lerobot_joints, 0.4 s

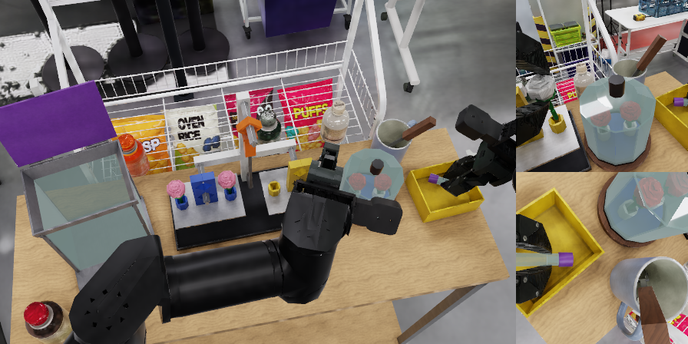R joints -57 -49 54 -57 -7 33 70, 585 -407 116, 21 32 -92, 82 -57 0, 15. L joints -87 7 -100 -93 12 58 -23, 607 -138 237, 68 -32 -66, -59 29 -75, 34. Camera 152 77 1088, 47 -8 -88, -17 -99 0
{"right_j1.pos": -57.5, "right_j2.pos": -48.8, "right_j3.pos": 54.2, "right_j4.pos": -57.4, "right_j5.pos": -6.8, "right_j6.pos": 33.1, "right_j7.pos": 70.5, "right_grip.pos": 16, "left_j1.pos": -86.5, "left_j2.pos": 6.8, "left_j3.pos": -100.1, "left_j4.pos": -92.7, "left_j5.pos": 11.5, "left_j6.pos": 58.4, "left_j7.pos": -22.5, "left_grip.pos": 36}

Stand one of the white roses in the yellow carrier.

{"right_j1.pos": -56.7, "right_j2.pos": -48.1, "right_j3.pos": 54.3, "right_j4.pos": -56.5, "right_j5.pos": -6.7, "right_j6.pos": 32.7, "right_j7.pos": 69.1, "right_grip.pos": 29, "left_j1.pos": -86.6, "left_j2.pos": 5.4, "left_j3.pos": -100.8, "left_j4.pos": -89.3, "left_j5.pos": 9.6, "left_j6.pos": 56.7, "left_j7.pos": -24.5, "left_grip.pos": 34}
